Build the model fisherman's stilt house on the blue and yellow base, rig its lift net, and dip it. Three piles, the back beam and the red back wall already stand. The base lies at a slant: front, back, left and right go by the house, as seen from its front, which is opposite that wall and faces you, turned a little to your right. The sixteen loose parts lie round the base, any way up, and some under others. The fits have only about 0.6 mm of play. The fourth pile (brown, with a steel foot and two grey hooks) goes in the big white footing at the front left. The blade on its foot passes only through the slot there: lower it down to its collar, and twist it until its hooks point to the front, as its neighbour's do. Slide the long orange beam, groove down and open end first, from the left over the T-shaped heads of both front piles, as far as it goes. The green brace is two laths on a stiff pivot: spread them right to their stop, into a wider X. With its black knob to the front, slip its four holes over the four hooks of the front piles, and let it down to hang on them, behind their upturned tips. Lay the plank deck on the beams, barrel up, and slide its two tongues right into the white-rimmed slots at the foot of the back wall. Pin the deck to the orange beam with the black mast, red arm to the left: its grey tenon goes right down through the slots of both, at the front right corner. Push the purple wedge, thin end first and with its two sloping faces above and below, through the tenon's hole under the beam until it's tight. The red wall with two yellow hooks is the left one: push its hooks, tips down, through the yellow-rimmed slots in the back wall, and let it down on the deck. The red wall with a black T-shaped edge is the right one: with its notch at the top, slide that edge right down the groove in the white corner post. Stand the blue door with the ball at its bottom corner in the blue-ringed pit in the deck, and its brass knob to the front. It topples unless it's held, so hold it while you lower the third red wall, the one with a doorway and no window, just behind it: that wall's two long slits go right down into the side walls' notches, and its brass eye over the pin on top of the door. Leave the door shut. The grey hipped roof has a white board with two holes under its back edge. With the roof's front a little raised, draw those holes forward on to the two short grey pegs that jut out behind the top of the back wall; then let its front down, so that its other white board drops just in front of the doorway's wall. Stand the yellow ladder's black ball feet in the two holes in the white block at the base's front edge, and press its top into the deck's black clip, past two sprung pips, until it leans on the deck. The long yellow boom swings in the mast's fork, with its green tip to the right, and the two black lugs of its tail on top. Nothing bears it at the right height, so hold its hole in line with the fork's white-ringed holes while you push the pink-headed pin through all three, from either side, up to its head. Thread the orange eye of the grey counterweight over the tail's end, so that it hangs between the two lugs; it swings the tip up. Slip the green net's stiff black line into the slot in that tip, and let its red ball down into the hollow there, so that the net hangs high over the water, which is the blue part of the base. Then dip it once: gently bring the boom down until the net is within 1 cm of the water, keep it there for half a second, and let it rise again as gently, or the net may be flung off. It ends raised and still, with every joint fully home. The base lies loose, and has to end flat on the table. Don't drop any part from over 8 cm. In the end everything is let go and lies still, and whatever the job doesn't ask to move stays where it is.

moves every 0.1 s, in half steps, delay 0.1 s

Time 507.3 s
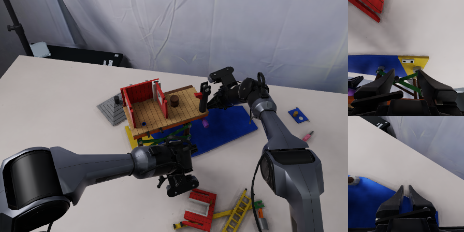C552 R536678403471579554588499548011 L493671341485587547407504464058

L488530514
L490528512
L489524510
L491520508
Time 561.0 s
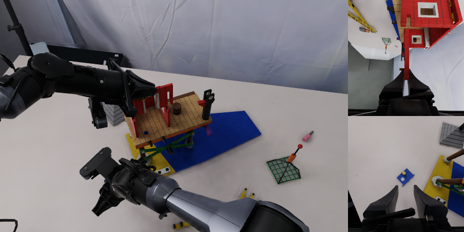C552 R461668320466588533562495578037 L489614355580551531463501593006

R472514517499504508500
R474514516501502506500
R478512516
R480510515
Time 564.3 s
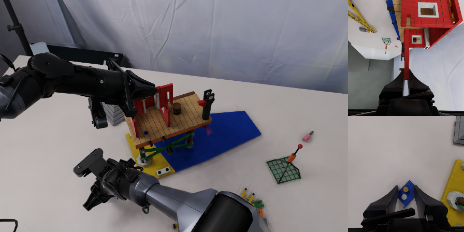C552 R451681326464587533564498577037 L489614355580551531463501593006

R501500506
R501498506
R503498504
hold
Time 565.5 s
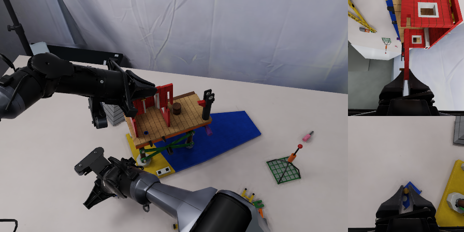C552 R451681327463587532564499577011 L489614355580551531463501593006

R500502500500500500490
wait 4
R502472498
R504444497
R513426480495506505490
R521412466490514514490
R530420448485522521490
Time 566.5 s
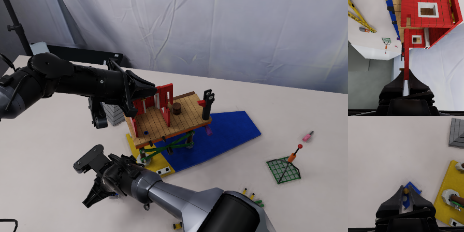C552 R453675326463587532565500576011 L489614355580551531463501593006

R536436435480526524490
R524458451485520519490
R521462456486522523490
R523460454484526525490
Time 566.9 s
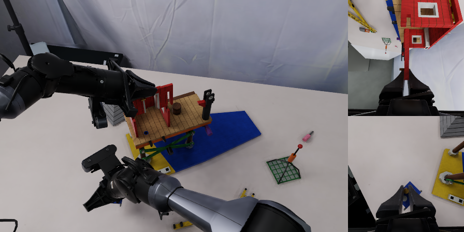C552 R458667318459586529573512567011 L489614355580551531463501593006

R528458451483532529490
R529456453483536529490
R526460459483536531490
R524464464483536531490
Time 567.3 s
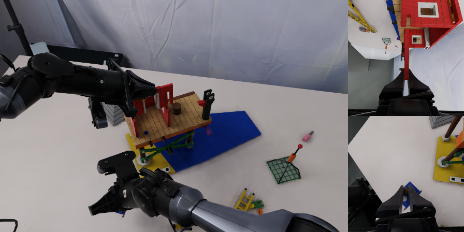C552 R464661311452583529582530550011 L489614355580551531463501593006

R523466470485536531490
R524468474485536529490
R523470480485536529490
R521472482487536529490
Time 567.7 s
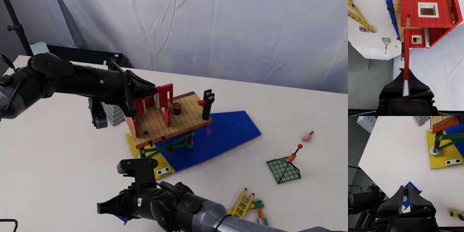C552 R470657307447578533584546528011 L489614355580551531463501593006

R520472489487536529490
R521472492487538531490
R520472497489538530490
R520474501489538530490
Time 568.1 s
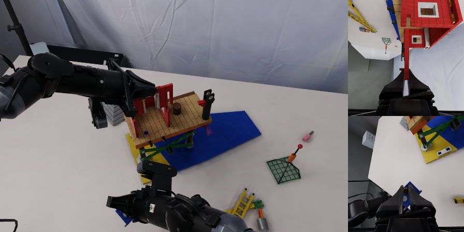C552 R474654305443572540580560506011 L489614355580551531463501593006

R519474505488538528490
R519474507488536528490
R520474511490538528490
R520474513490538528490
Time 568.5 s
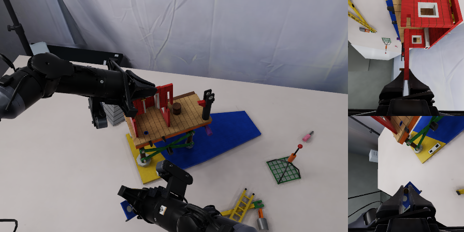C552 R478651307443567548569571485011 L489614355580551531463501593006

R519474517493538530490
R519474519493538530490
R518474521493538530490
R518474523492536528490
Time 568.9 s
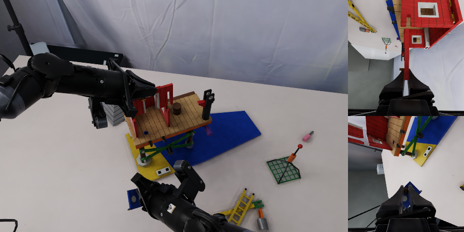C552 R482649311445561558552579467011 L489614355580551531463501593006

R516474526495538529490
R517474528495538529490
R515474530495538529490
R515476532495538529490
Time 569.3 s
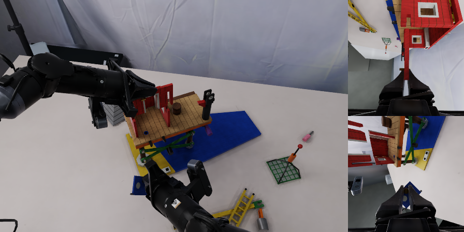C552 R486645316451555568530584454011 L489614355580551531463501593006

R514476534497538529490
R510474537497536531490
R507476539499536531490
R505476542499536531490
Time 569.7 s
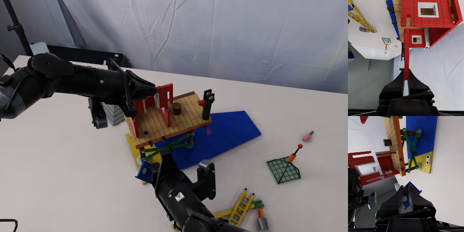C552 R490642322459549577506585448011 L489614355580551531463501593006

R506476546499538529490
R508478547499538529490
R506480548499540529490
R506482550501540530490
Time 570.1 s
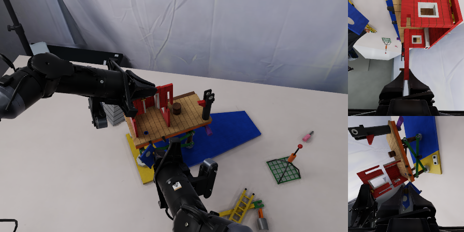C552 R492640328468545583484584449011 L489614355580551531463501593006

R505484552503540530490
R501488553503538530490
R497492555503538528490
R498496559503538528490
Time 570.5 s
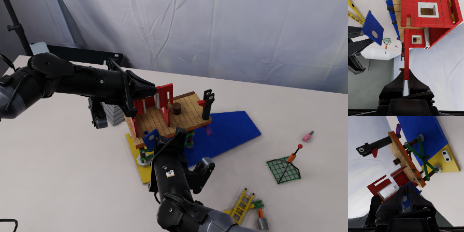C552 R493638338483540590457580457011 L489614355580551531463501593006

R495504558504536526490
R494508550504532522490
R495508541503524518490
R496504525502514512490
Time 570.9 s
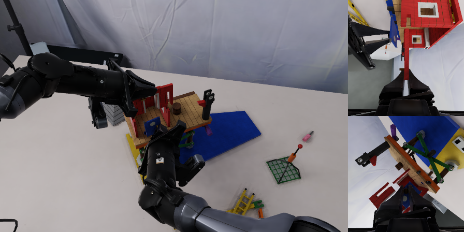C552 R493639346497537593440574469011 L489614355580551531463501593006

R493504519501508508490
R490506516
R488508516
R490510516
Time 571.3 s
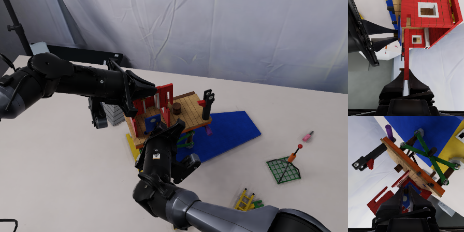C552 R493641349500537593436571472011 L489614355580551531463501593006

R490508516
R488506514503498504490
R488500510
R487496506
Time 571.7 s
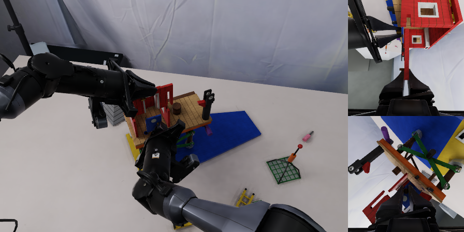C552 R493644351502537593434570473011 L489614355580551531463501593006

R486494502
R486494500502496500490
R486494500
R486494500504496497490
R486494500
R486492500
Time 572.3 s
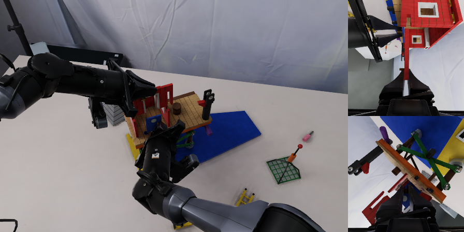C552 R493644351502537593434570473011 L489614355580551531463501593006

R488492500
R492494499
R496498499
hold
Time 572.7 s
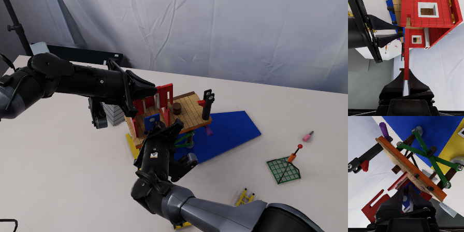C552 R492643351501536593435571473011 L489614355580551531463501593006

hold
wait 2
R498504502500502502490
R497510505503504504490
R499508504
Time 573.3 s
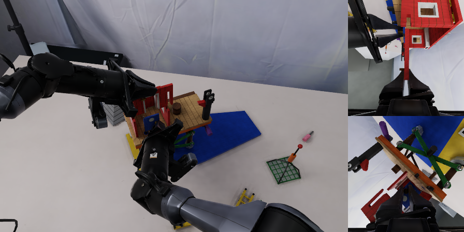C552 R491643351501535593435571473011 L489614355580551531463501593006

R498504502
R500500500
R502500500500502500490
R502502500
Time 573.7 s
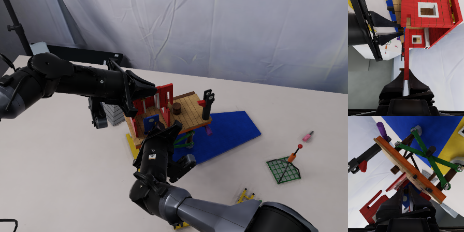C552 R491645352502535594434571475011 L489614355580551531463501593006

R502502498
R500508498
R500514500
R502514500
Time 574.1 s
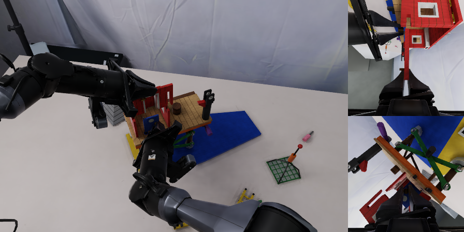C552 R491645352502534594435572475012 L489614355580551531463501593006

R502510500
R502506500
R502506500
R502506498
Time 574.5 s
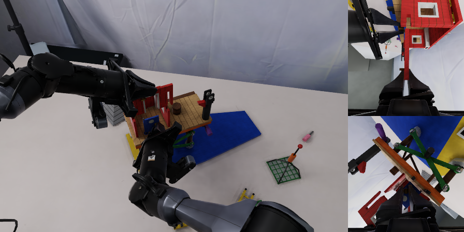C552 R491646352502534594434571476012 L489614355580551531463501593006

R502506498
R502506498
R502504500
R502504500
R500504498
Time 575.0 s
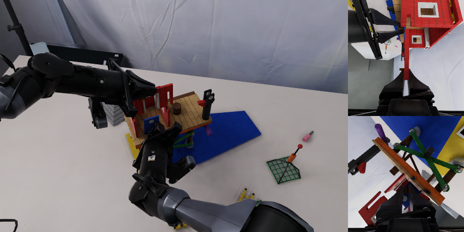C552 R491646352502534594434571476012 L489614355580551531463501593006

R500504498
R500504498
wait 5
L494504503
L490508504
L487512506498498500496
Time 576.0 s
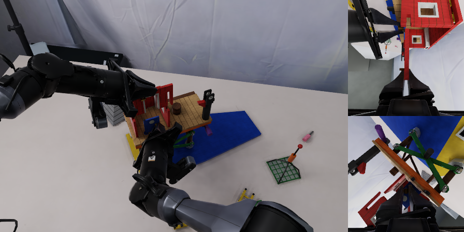C552 R491646352502534594434571476012 L489615355580551531464501593006

L485512507
L487508506
L490506504
L498504500
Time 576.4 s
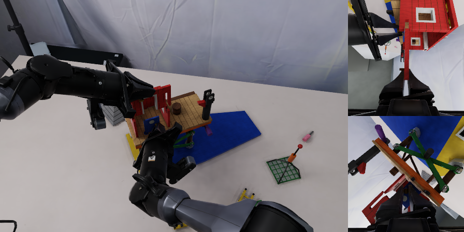C552 R491646352502534594434571476012 L488616355580551531463501593006

L504504497
L504502497
L502502500
hold
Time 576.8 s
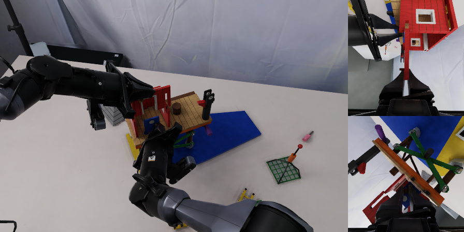C552 R491646352502534594434571476012 L488616355580551531463502593006

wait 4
L500500498
hold
hold
L500500500
L502500500
L502502500
hold
L500508502
L500514502
L500516502
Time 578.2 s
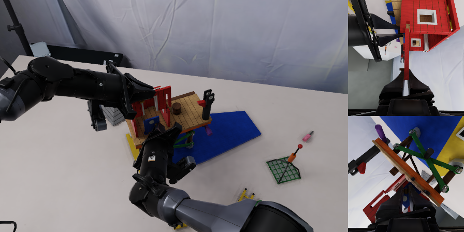C552 R491646352502534594434571476012 L488617355580551531462502593006

L500518502
L500518502
L500518502
L500512502
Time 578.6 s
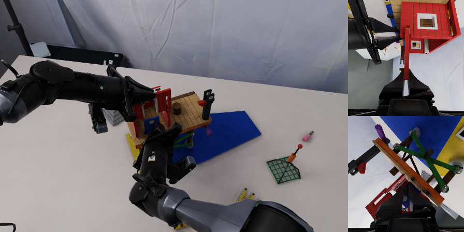C552 R491646352502534594434571476012 L488619355580551531462502593006

L500508500
L500504500
hold
hold
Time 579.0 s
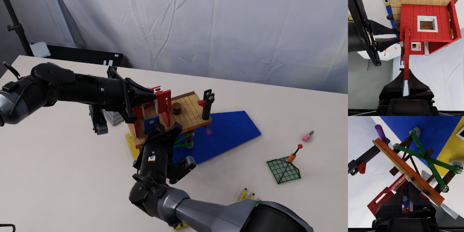C552 R491646352502534594434571476012 L488620355580551531462502593006

hold
L500510500
L500516500501502504496
L500524500
L502528502
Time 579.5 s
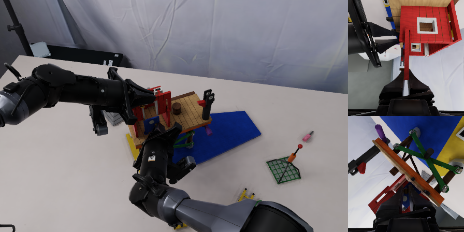C552 R491646352502534594434571476012 L488622355580552531463502593006

L500522502
L500520502
L500518500
L500518500
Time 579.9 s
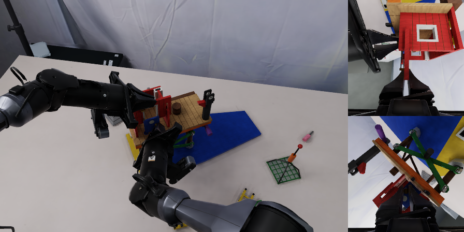C552 R491646352502534594434571476012 L488625355579552531463501593006

L500516500
L500516502
L500516502500498498496
L498516502
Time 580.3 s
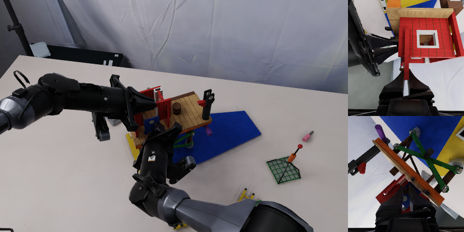C552 R491646352502534594434571476012 L488628355580552531463501593006

L498510502
L500504500
hold
hold
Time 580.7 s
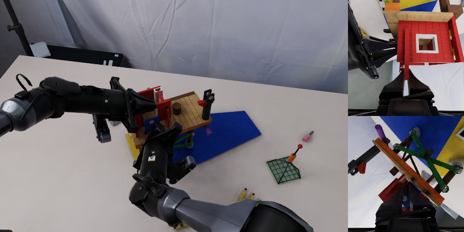C552 R491646352502534594434571476012 L488630355579552532462501592006

L498500498
L495498497502502498496
L495498497
L496496499
L502496498
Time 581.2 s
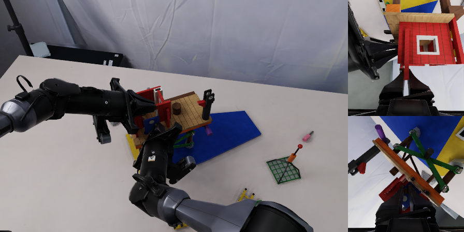C552 R491646352502534594434571476012 L488630355580551532462501593006

L503496495
L504498497
hold
L500504500
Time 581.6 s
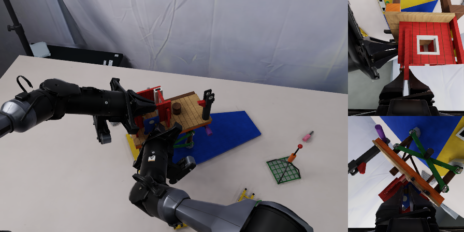C552 R491646352502534594434571476012 L488630355580551532462501593006

L500510500
L500512500
L500514500
L500510500
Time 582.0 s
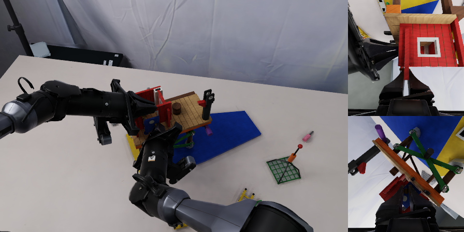C552 R491646352502534594434571476012 L488631355580551532463501593006

L500506500
hold
hold
hold
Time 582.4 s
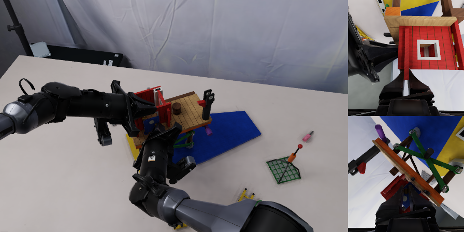C552 R491646352502534594434571476012 L488632355580551532462501593006

L500504500498500502496
L500506500
L500510500
L500514500
L500514500
L500516500
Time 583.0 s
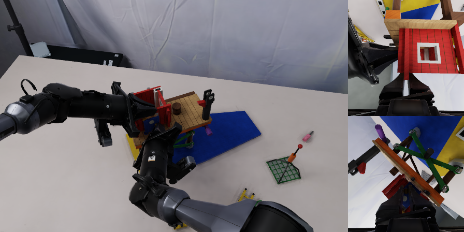C552 R491646352502534594434571476012 L488634355580551532462501593006

L500516500
L500514500
L500512500
L500506500
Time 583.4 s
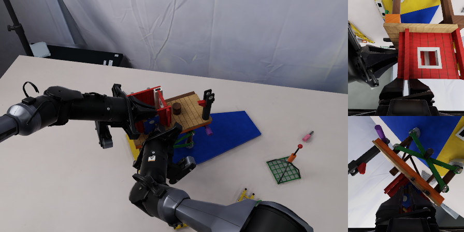C552 R491646352503534594434571476011 L488635355580551532462501593006

L500506500
L500506500
L500506500
L500506500
L500506502
L500506500
L500504500
L500504500
L500504500
L500504500
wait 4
R500500500500500500514 L502502500500500500514
R500500500500500500513 L502500500500500500513
R498500500500500502509 L502500498500502500509
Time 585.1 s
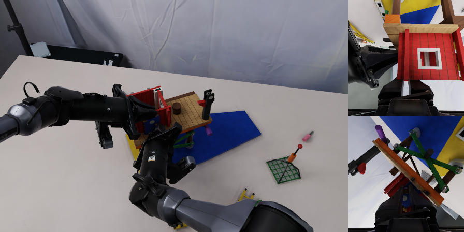C552 R491647351502535594435572475017 L488636355580551532462501593012

R502498502 L497494496
R505488481 L478484491
R504480465 L461474486500500500500
R507474454 L452470482
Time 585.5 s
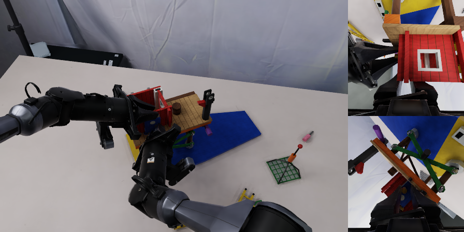C552 R490647350501535594435572474022 L488636355580551532462502593017

R507476466 L462472488
R509470478504502501500 L470472493504500499500
R508468485504500499500 L475470494506500499500
R508464485506498499500 L473470494508500501500
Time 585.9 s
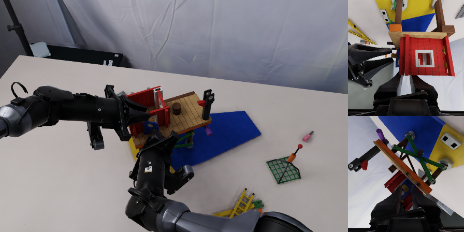C552 R489645344500535594435571473022 L483635353580552530463502593017

R506466487506496499500 L475470496508500501500
R506470487 L479470497508500499500
R502472489506496499500 L479470497508500499500
R502470489506496499500 L483466495508500499500
